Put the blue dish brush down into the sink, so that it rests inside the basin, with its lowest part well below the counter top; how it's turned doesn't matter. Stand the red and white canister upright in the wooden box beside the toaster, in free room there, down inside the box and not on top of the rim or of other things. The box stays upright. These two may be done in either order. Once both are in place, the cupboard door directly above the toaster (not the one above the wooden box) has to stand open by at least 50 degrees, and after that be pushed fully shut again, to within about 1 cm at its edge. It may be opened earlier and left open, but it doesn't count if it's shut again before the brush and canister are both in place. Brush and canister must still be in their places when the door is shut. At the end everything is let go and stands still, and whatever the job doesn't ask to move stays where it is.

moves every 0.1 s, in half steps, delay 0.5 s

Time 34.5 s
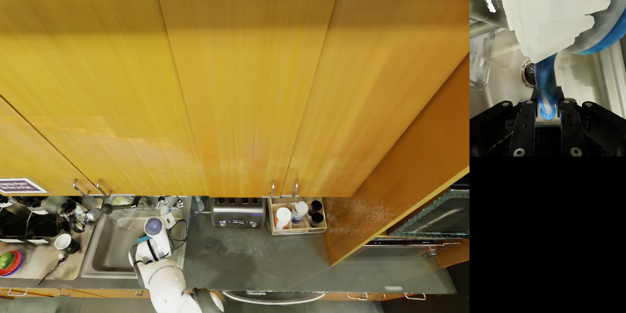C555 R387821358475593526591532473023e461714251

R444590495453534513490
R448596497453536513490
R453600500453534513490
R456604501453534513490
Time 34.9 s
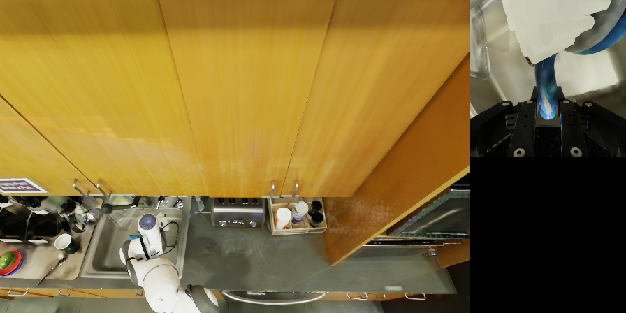C555 R376828350471595509584530454023e457720255

R467580507464526510490
R468580509464526510490
R467580504461528509490
R470564505467524507490
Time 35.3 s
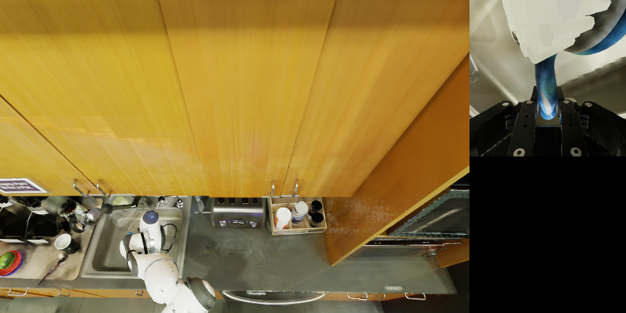C555 R370840346464593494573524437023e454729261

R473576505468522509490
R471584503467524510490
R474582503468522509490
R480588507471520506490
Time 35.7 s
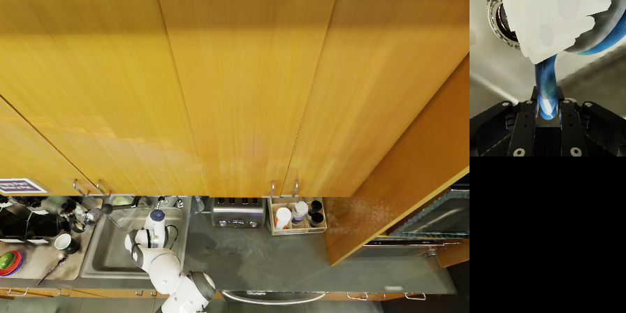C555 R366852344458589483564516425023e453739268

R482584510475518505490
R482576510478516505490
R485560510483512504490
R488550510485510504490
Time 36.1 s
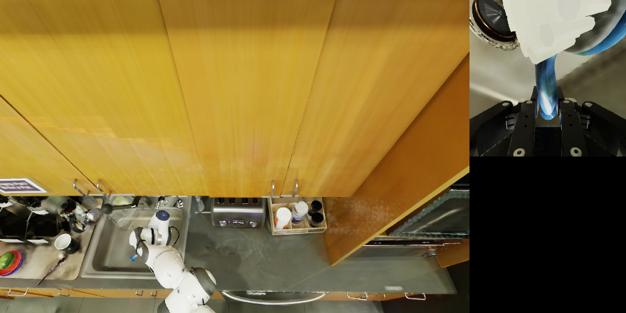C555 R363863343453585476557509418023e452748272

R492540512487508503490
R493536511488508502490
R496532511488508502490
R496530508490508501490
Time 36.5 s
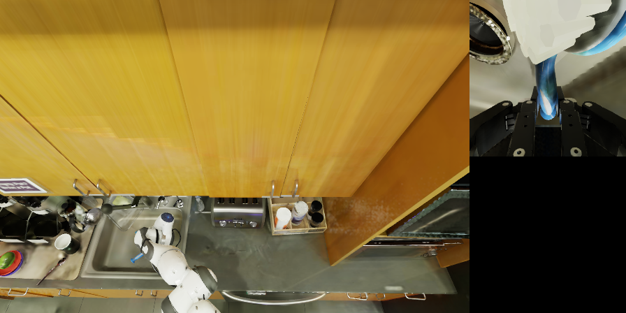C555 R361874342450582473553504415023e452758275

R496528508490506501490
R498528507490506501490
R499528508490506501490
R501524507490508501490
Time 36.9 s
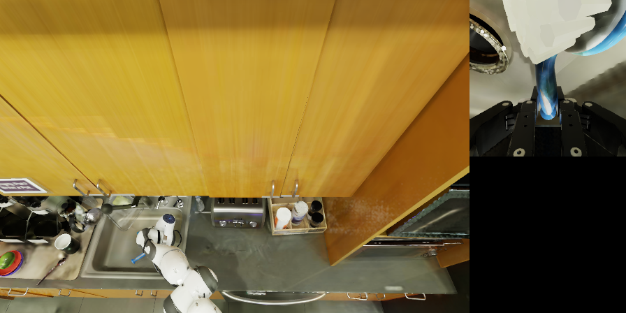C555 R361878343449581472552503415023e452764276

R501518507490508501490
R501512507490508501490
R502510509490506501490
R502510509490506501490
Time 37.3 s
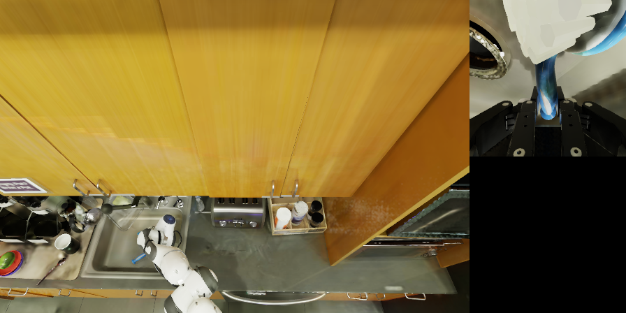C555 R360881343449581472552503415023e452767276

R502510506490506501490
R504510507493506501490
R502506506
R501504504
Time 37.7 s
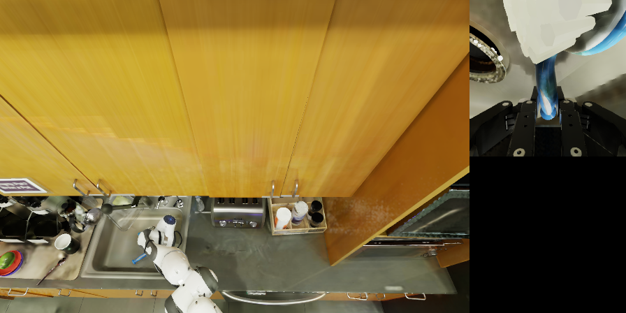C555 R360882343448581472552503415023e452769277

hold
hold
hold
hold
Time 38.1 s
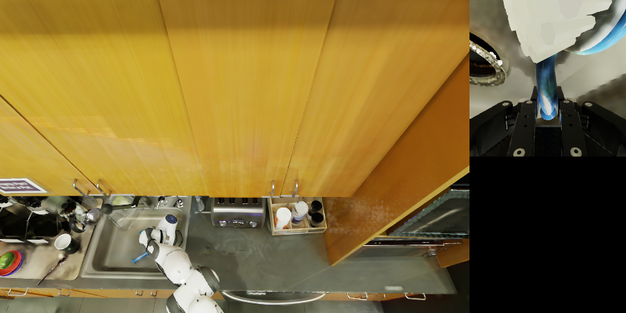C555 R360883343447579470549500413023e453771277

hold
hold
hold
hold
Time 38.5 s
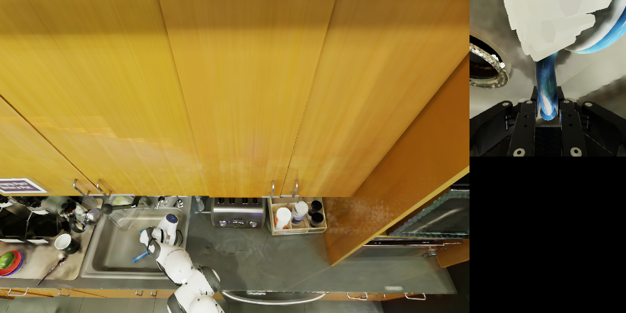C555 R360883344447579470549500413023e453772278

hold
hold
R503500497500500497522
R503500497500500497522
R503500497500500497522
R502500499500500500513
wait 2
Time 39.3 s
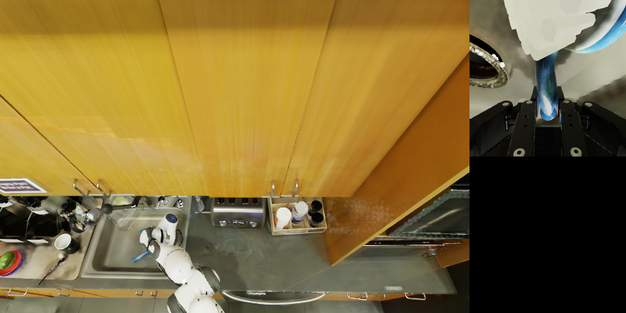C555 R360884344447579470549500413023e453772278

hold
hold
hold
hold
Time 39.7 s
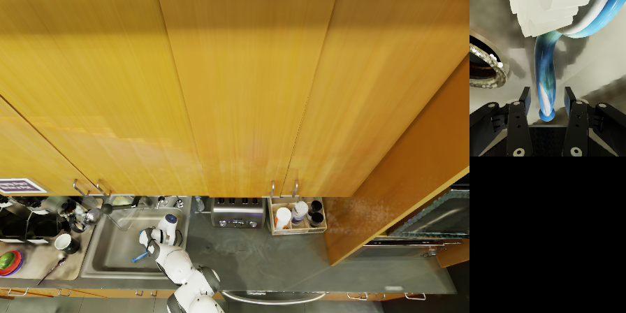C555 R360884343448580470549500413045e453772278

R499496498
R499496498
R515452503
R531408505
R549370503504498499500
R564348496507496496500
R580346477514490491500
R591354460521486488500
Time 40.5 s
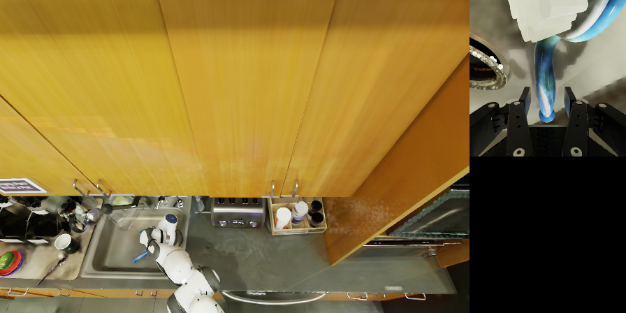C555 R361884344448580470549499413045e454769278

R600364447527482482500
R603372442530480480500
R604376441532480479500
R607378444532480479500
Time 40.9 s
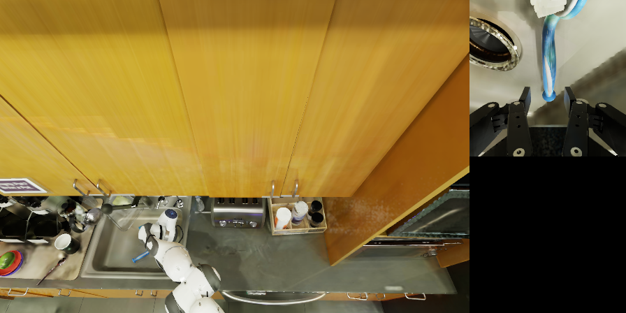C555 R366864347449582473549502413045e456752275

R613382451532480479500
R616384457533480480500
R619388465533480480500
R620392469531480481500
